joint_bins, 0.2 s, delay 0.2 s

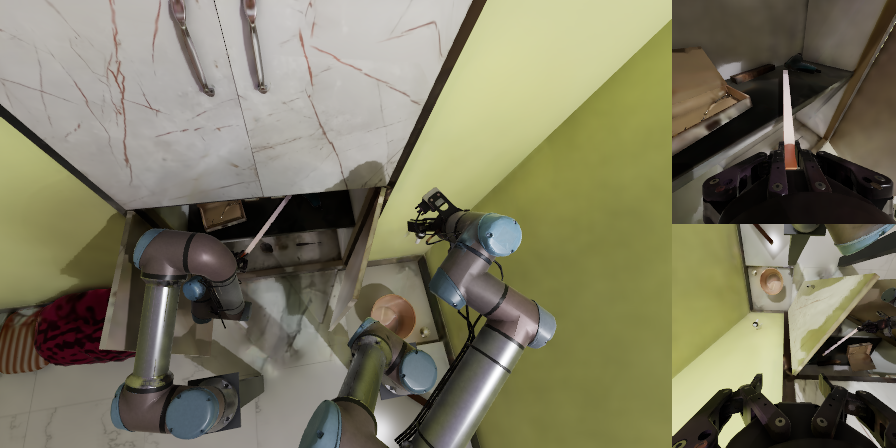R joints 46 -126 110 -95 -70 -41, 380 -366 613, 49 1 -87, -2 100 0, 87. L joints 76 -20 125 -240 -109 -162, 545 219 23, 57 -48 -66, -64 -77 1, 18. Camera 75 6 1399, 38 -14 -92, -16 -98 9

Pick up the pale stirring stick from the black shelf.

128 128 128 128 128 128 255 127 127 129 131 130 126 0
